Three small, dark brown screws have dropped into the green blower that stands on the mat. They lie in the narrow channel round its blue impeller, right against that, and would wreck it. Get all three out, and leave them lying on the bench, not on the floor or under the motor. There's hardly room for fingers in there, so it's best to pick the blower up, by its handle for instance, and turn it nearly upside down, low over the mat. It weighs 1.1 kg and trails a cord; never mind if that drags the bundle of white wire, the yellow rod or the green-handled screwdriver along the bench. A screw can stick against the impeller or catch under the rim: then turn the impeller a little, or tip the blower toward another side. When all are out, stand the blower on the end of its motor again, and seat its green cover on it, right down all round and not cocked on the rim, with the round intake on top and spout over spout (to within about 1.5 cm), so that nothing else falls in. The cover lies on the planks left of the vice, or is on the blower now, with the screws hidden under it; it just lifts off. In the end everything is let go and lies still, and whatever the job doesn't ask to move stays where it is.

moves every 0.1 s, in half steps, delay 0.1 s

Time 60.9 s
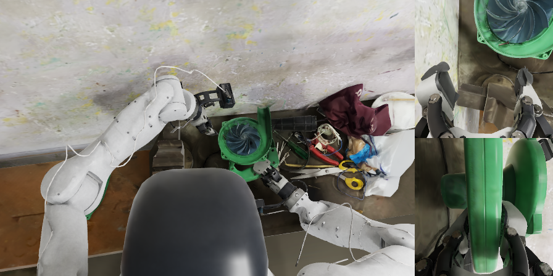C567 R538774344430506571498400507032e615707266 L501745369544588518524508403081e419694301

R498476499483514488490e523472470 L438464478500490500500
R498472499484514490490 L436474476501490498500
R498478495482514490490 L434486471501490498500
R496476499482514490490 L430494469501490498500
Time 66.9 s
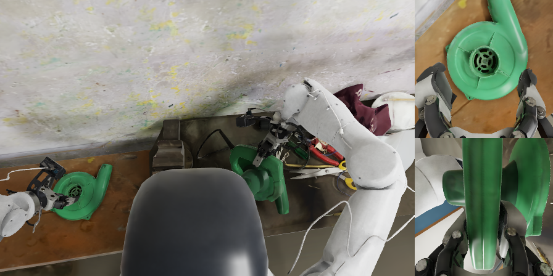C567 R538756336453570446550571550032e589676304 L383775322527584547585503447090e361671231

R513522500486530523490
R510520501488528523490
R503516503490522522490e511530491
R501514503492518518490e506524494
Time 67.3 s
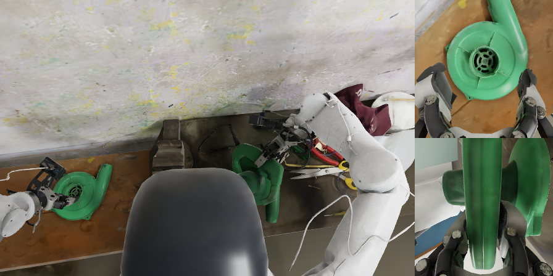C567 R539759336434557451547582532032e593682302 L383775322527584547585503447090e361671231

R504516499494516513490
R507516498495516513490
R504512499495516515490
R502510501495514515490
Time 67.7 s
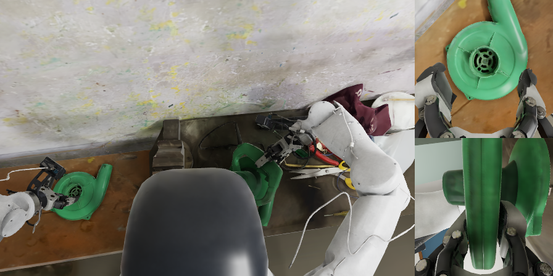C567 R539762336423548457542588522032e594686301 L383775322527584547585503447090e361671231

R501506503499508510490
R504504501
hold
hold
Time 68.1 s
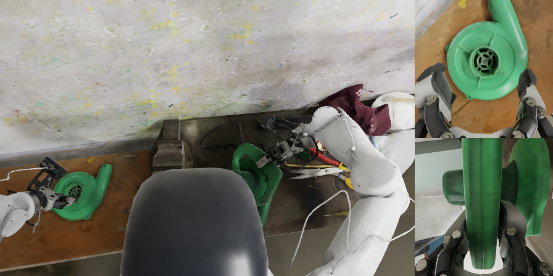C567 R539763336420544460540590518032e595688300 L383775322527584547585503447090e361671231

hold
R501486503503504503490 L501514503505484498500
R501476503502508501490 L502526507510468497500
R503468503502508501490 L507536498510464495500
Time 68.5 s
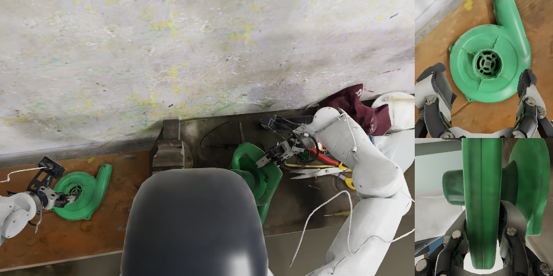C567 R539762336418543462539590518032e597687299 L382777324523582552589504455090e361671232

R504466501502506501490 L508536501511466493500
R504466501502506501490 L507536498508472494500
R504466501502508501490 L506534500505478498500
R501478503 L504520499503488499500
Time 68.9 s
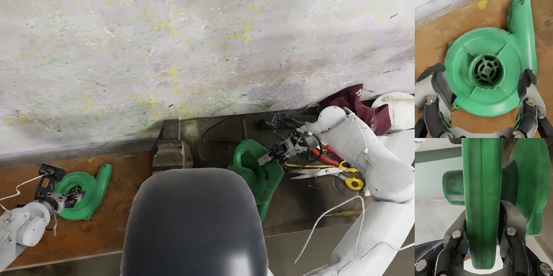C567 R539756336416543466540590516032e601683296 L383783325512577562597504477090e361675233

R502482501502504501490 L506518500
R502482501 L500518500
R502478501502504501490 L500520500
R501486503 L497512501
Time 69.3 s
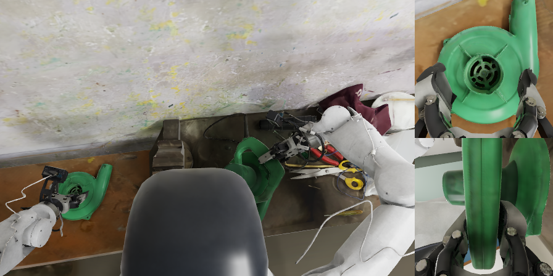C567 R540752336416544469541590514032e604680293 L384787325511577563598503480090e361677235

R502488501 L497510501
R502488501501502503490 L497510501
R502486501501504503490 L500512500
R502486501 L500512500
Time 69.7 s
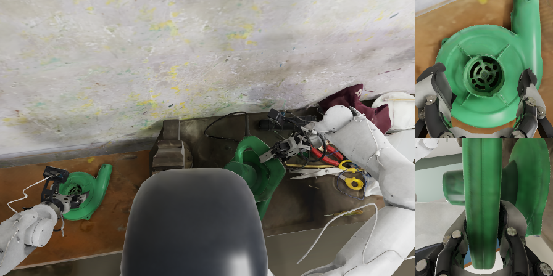C567 R540750336415543470541590514032e605679292 L384789325510577563598503480090e361679236

R501486503502502501490 L497512501
R499488502 L497510501
R499492502 L498504499500500500460
L498502499500502500460
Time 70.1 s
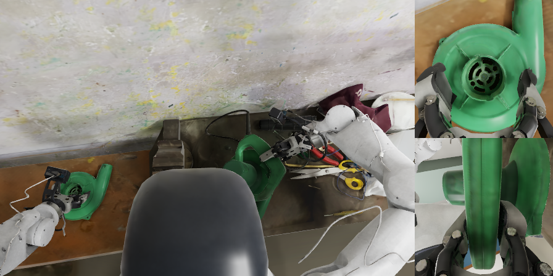C567 R540748336414543472541590513032e607678291 L384790326510577563598503480084e361680237

L498500499500502500460
L501502498498500499460
L501502498500500500460
L501500498500500500460
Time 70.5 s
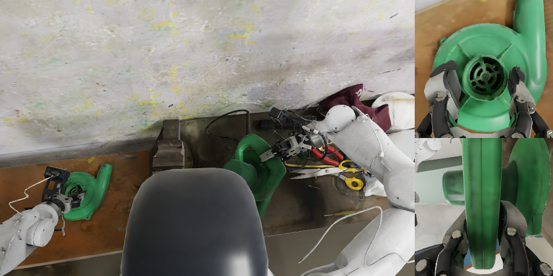C567 R540748336414543472541590514032e607677291 L383790326510577563598503480064e361680237

hold
hold
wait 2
R498504499510496489490
R494506498521490477490
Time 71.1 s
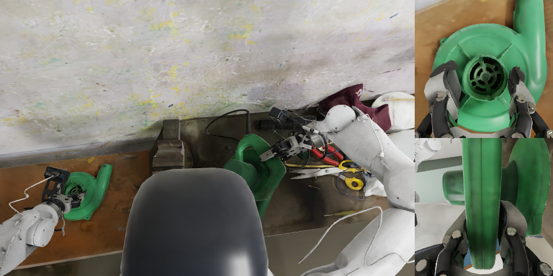C567 R540748337415545472542589515032e607677291 L383790326510577563598503480064e361680237

R492502497526486473490
R492500499526486473490
R492502499526484475490
R492502497526482475490
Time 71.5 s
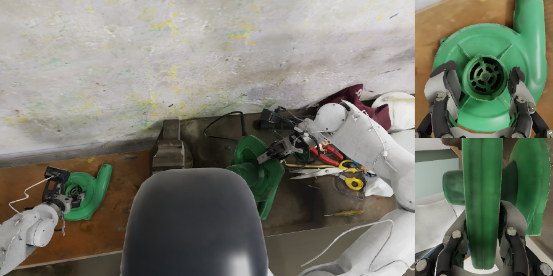C567 R539750336428564475555576534032e607670289 L383790326510577563598503480064e361680237

R491504497524480474490
R491504497522478474490
R491506497521476476490
R491506497523476476490e492486506
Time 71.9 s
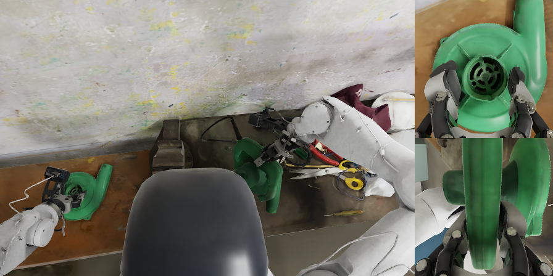C567 R538751336444580477561558553032e606664290 L383790326510577563598503480064e361680237

R491508497525476477490e493488502
R486506497526476479490
R487504500526476479490
R489504501528476480490
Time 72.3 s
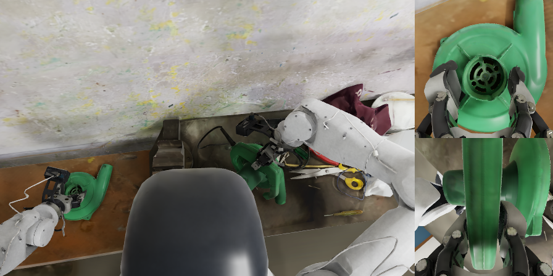C567 R536753335461591484559538571032e604661290 L383790326510577563598503480064e361680237

R492508499528478480490
R492510499527478482490
R494512500529476483490
R495512502531476483490
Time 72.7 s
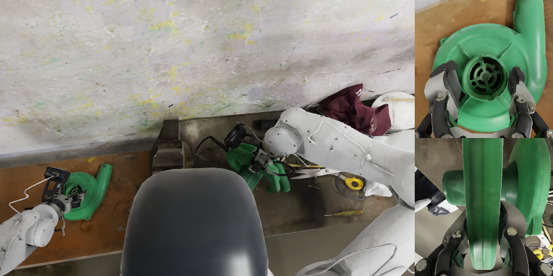C567 R534754335475597497550516585032e602657291 L383790326510577563598503480064e361680237

R497514503531476485490e503502499
R499514504531476485490e504506499
R498516506532478488490
R498518506533476490490
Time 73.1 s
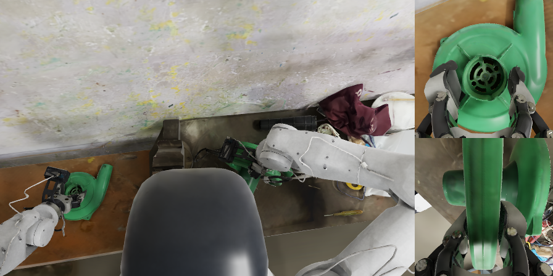C567 R534757335484598515536492593032e602656291 L383790326510577563598503480064e361680237

R504518506533476490490
R506516508532478492490
R506510513534478495490
R506508515534478495490
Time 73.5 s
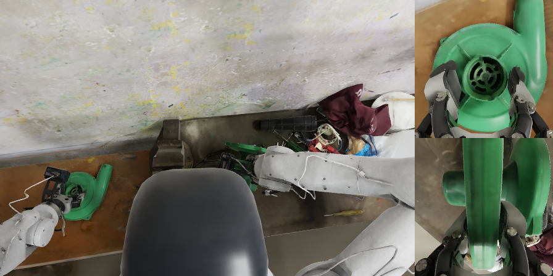C567 R534760336486593534519469593032e602657291 L383790326510577563598503480064e361680237

R507506515535478495490
R506504515535478497490e518522489
R507502515534478499490e524526487
R506504513536480500490
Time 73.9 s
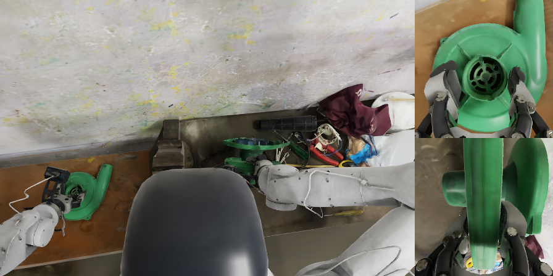C567 R535761338481583552503448585032e605659289 L383790326510577563598503480064e361680237

R507508511535480502490
R506510508535478504490
R507512511534478505490
R507514511534480505490
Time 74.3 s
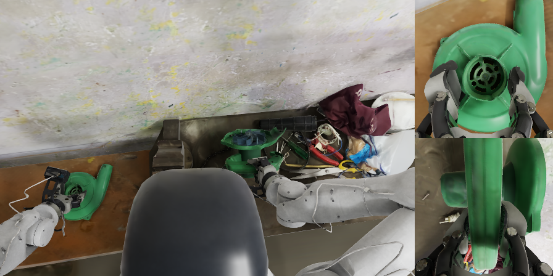C567 R536762340471568567493429570032e607663288 L383790326510577563598503480064e361680237

R509518511534480505490e511542499
R506520508535478508490e511550498
R506520508534480512490
R506524506532480511490
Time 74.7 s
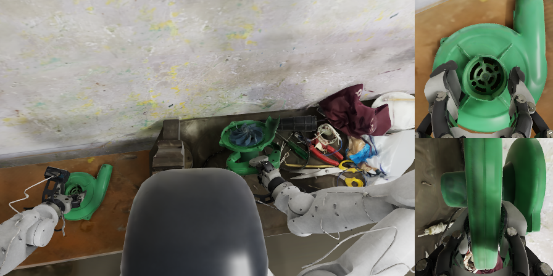C567 R537765343457549576488414549032e609671288 L383790326510577563598503480064e361680237

R503526503531478513490e513570488
R499526502531476513490e515578482
R501520503531480515490
R501518504527484514490
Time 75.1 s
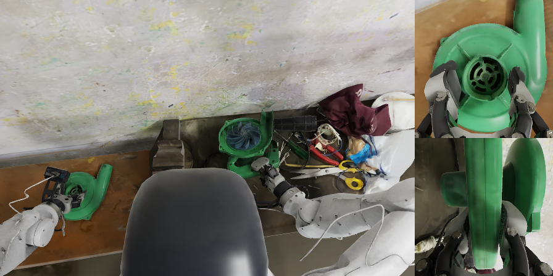C567 R538770343443529577489405528032e610683286 L383790326510577563598503480064e361680237

R494516500521484512490e501558485
R489510496518484510490e514558465
R496504499515490512490
R501504503514492509490
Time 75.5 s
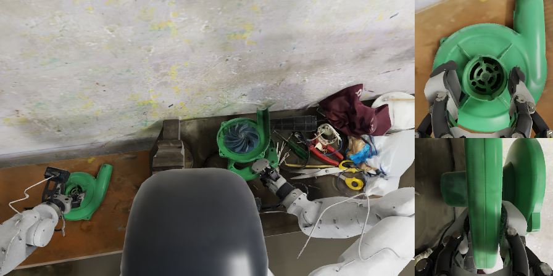C567 R538774344434516574493401515032e611694283 L383790326510577563598503480064e361680237

R496500499514490509490
R494498498514490509490
R498498499512492508490
R498494499508496507490
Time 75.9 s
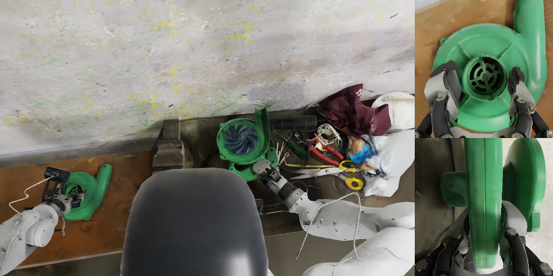C567 R538777344430509571496400509032e612702277 L383790326510577563598503480064e361680237

R496492499506498506490e503514486
R494488498505498504490
R495488496
R495488496
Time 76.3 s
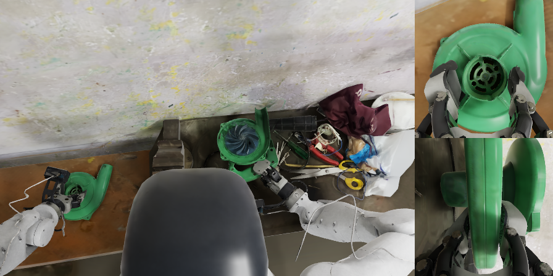C567 R539777344429507570498400508032e612705275 L383790326510577563598503480064e361680237

R492486497505498504490
R492490497
R496494501
R496496499
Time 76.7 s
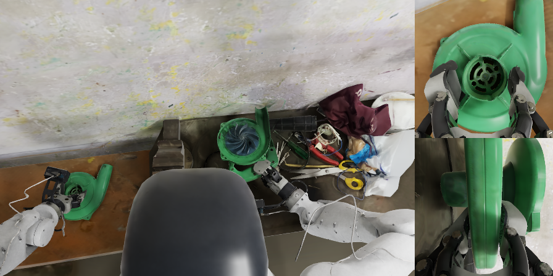C567 R538776344429505570499400506032e612705274 L383790326510577563598503480064e361680237

R496496499
hold
hold
hold
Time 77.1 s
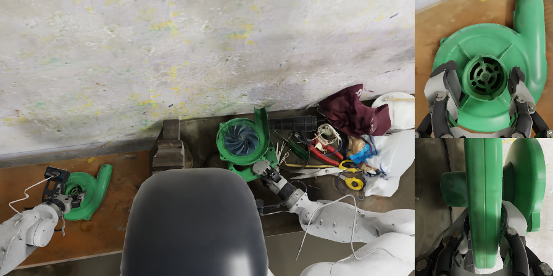C567 R538776344429505570499400506032e612705274 L383790326510577563598503480064e361680236

hold
R502508501 L503472503
R501518503 L507442505
R501522503 L507418515504502501490
R502512501 L505444517
R502506501 L512448519504504501490
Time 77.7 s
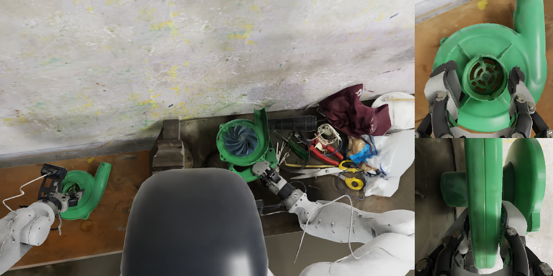C567 R538779344429505570499400506032e611707274 L384781325510578562598503480064e361674233

R501510498e503518478 L521438518
R501512496e502520475 L524418529506504500490
R506512496 L514444522506502500490
R508514496497502497514 L514446520506504502490
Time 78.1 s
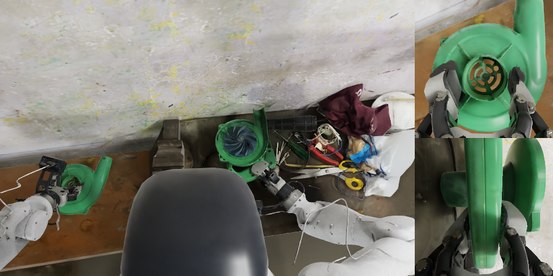C567 R537779344428503570500400505032e611710272 L388771328511577563597504478064e361670230

R508518496 L519438519
R508522496e502514482 L522420529506504502490
R505526491495500496491e502516477 L514444522506502500490
R508526490493500495500 L514446520506504500490
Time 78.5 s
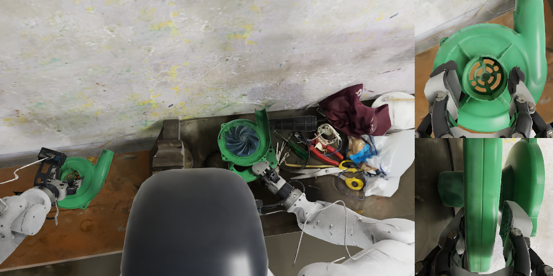C567 R537779345429502570501400503043e611711270 L391760330512577563597505476064e362667228

R508528488492500493500 L521438520
R510526489493500491506 L526420528506504502490
R510526489491500490515 L534424531508504503490
R510526491490500492513e507504479 L540430531506506502490
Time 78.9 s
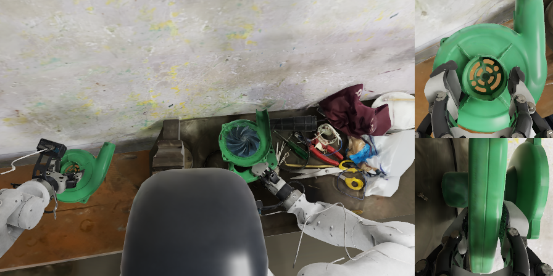C567 R537780344429504570499400505040e611712268 L395749333513576563596506474064e362665226

R509524493492500493507e506506477 L541442527506506502490
R508524490492502493509 L548450532506504502490
R507526486492500493508 L558458533506504502490
R508524488492500493505 L560460534506506500490
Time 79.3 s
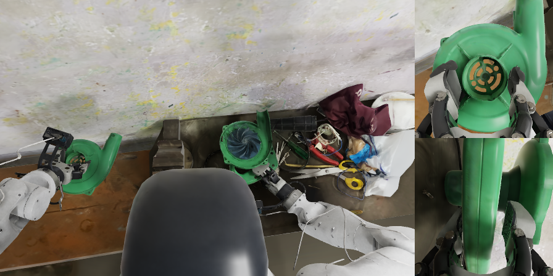C567 R538781344429508570497400507054e612713266 L403740337513576564596507472064e362667229

R508524490494500494500 L563470532506506500490
R508520494495498496500 L567478534506506502490
R508520496495498496500 L576482533504506499490
R507520498495498496500e501510485 L575482534506506500490
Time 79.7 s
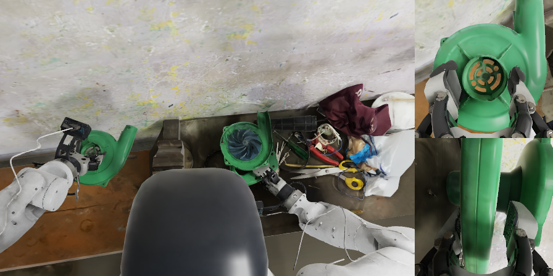C567 R538782344428509569496400508057e613712265 L415736343514575565595509469064e361675238

R505518498e500510483 L575482534506506502490e513564562
R506518496 L570484531504506499490e518564559
R503522491495500496500 L550490521
R503520492495498496500 L536494519
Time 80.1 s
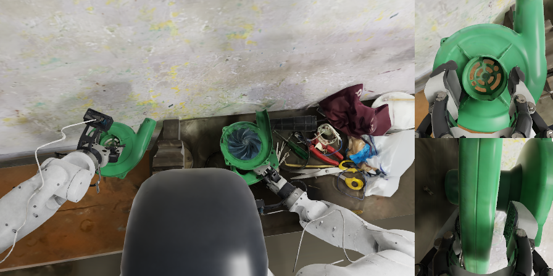C567 R538782345428508569496400508057e612714264 L429734348516574566593510466064e364685249

R503520492495498496500 L533490520504500501490
R503520492495500496500 L536488519
R503518492495500496500 L529490514
R503518492494500498500e501508485 L523490514502502501490
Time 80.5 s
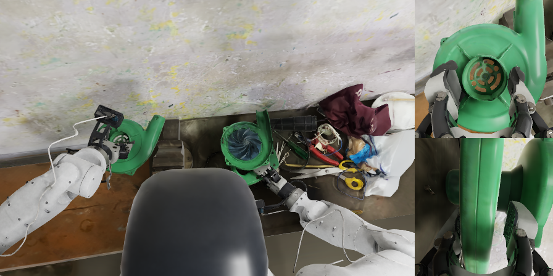C567 R539782345428509569495400508057e612714264 L435734351516573566593511465064e366689255

R501514492e500510483 L519492513
R502510494 L515490512
R501506496 L512492508
R501506498 L509492510504500499490
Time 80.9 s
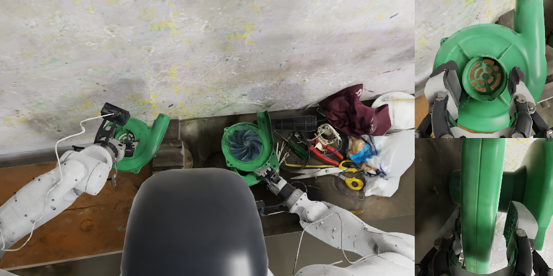C567 R539784344428510568495401509057e612715262 L438734352516574566593511465064e368691259

L511492510
L511492510
L510492508
R501502498500500500460 L504492508
